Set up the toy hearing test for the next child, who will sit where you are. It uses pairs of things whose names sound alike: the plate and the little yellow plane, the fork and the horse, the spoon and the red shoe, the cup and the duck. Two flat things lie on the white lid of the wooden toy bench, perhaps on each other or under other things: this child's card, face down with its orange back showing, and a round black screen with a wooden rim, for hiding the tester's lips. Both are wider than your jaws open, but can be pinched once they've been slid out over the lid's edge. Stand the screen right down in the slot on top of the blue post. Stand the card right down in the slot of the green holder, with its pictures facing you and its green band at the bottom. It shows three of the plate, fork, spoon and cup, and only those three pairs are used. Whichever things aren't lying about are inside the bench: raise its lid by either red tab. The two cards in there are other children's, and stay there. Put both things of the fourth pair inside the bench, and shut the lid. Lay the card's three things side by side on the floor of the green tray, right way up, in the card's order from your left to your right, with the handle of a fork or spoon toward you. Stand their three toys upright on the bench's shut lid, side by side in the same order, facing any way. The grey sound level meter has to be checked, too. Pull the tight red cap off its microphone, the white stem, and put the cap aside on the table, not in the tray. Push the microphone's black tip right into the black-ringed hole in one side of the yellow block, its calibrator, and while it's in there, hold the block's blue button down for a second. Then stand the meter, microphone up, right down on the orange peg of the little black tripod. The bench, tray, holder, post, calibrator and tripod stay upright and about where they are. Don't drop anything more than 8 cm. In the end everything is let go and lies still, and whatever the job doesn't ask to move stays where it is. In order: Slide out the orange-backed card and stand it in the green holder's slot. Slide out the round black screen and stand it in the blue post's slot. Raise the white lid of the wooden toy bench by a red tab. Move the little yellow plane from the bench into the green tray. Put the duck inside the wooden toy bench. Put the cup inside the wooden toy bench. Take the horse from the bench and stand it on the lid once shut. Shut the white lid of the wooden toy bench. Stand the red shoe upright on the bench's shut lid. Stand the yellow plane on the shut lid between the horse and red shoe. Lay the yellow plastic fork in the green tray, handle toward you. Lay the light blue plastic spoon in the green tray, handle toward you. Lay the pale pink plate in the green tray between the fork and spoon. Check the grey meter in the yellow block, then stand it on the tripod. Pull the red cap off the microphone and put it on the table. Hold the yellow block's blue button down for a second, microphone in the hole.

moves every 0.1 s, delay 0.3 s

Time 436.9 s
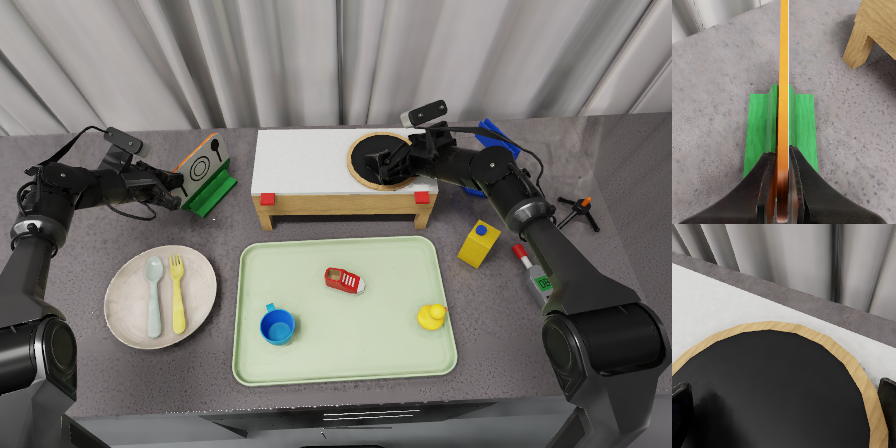C558 R517644378444550566581515557098 L419655369538569562585501447005

R481512483497498498500 L499505499
R481512483497498498500 L500503499
R481512483498498498500 L501501499
R482512483498498497500 L501501499
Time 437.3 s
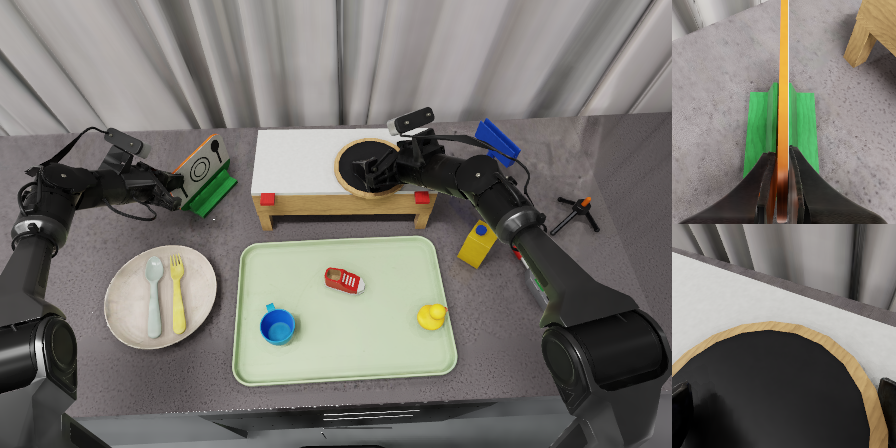C558 R512644374444550566581515557098 L419656369538569562585500448005

R482513483498498497500
R486513486497498497500
R489512488498498497500
R493513491498498497500
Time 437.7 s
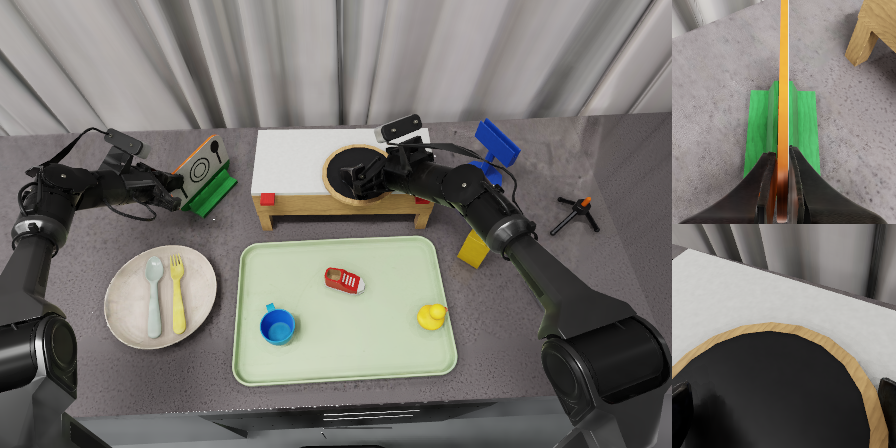C558 R506644370443550566580516557099 L419656369538569562585500448005

R496513493498498497500
R499512495498499497500
R501512497498499496500
R503511498498499497500
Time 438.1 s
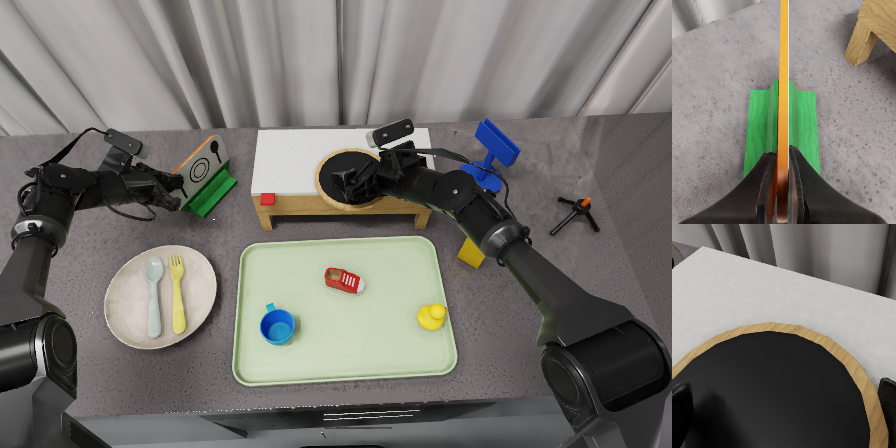C558 R504644368443550566580516557099 L419656369538569561585500448005

R504510499498499497500
R503506498498498497500
R503501498498498497500
R503496499498498497500
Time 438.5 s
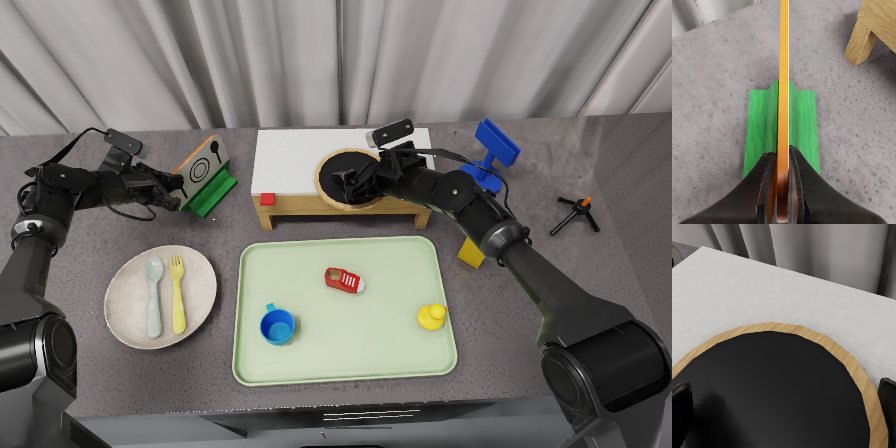C558 R504644368443550566580516557099 L419656369538569561585500447005

R503492499499499496500
R503493500500499496500
R503494500501500496500
R503493500502499497500
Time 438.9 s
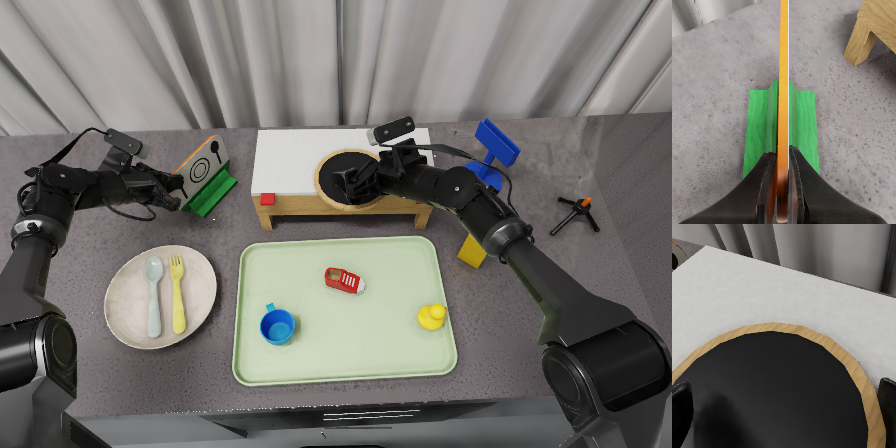C558 R504642368442551563580518558099 L419656369538569561585500447005

R503492500502499497500
R503490500502499497500
R504492501502500497500
R505492502502501497500
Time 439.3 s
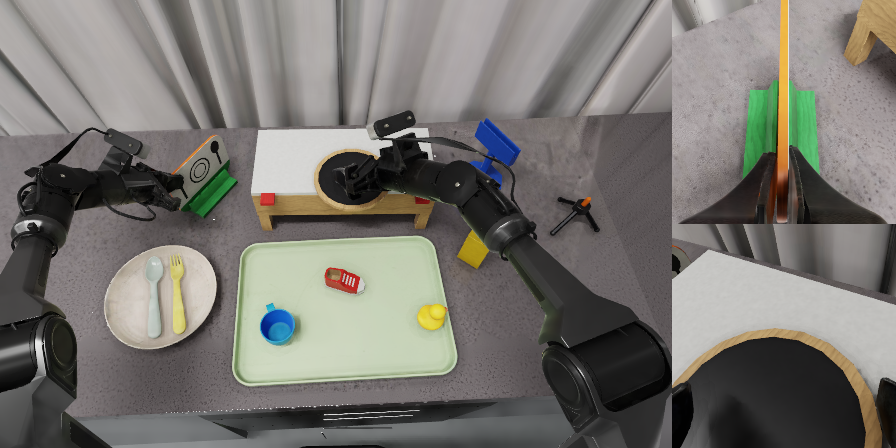C558 R504640367442552563580519558099 L419656369538569561585500447005

R505492502502501497500
R504493501502500497500
R504495501502500497500
R504497502503500497500
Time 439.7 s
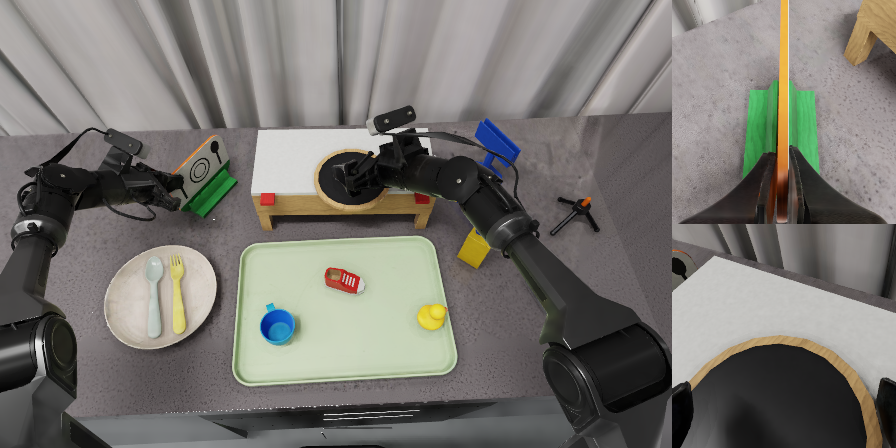C558 R504638367442553563580519558099 L419656369538569561585500447005

R504498502503500497500
R504498502503500497500
R504498502503500497500
R504498502502501498500
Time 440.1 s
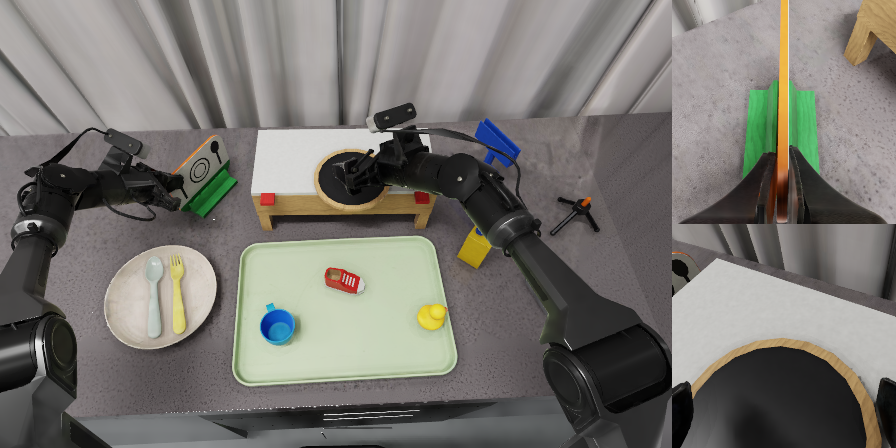C558 R504637367442553562579519558099 L419656369538569561585500447005

R503499502
R502500502
R502499502
R501500502
hold
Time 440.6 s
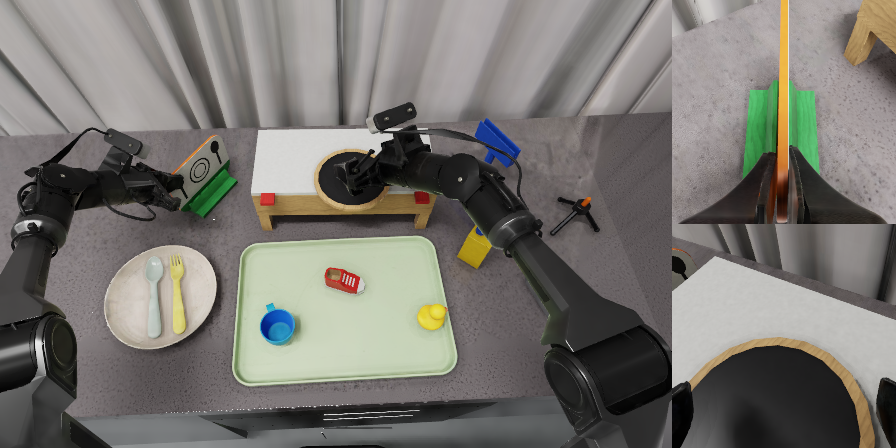C558 R505637367443553563580516558099 L419656369538569561585500447005

hold
hold
hold
hold
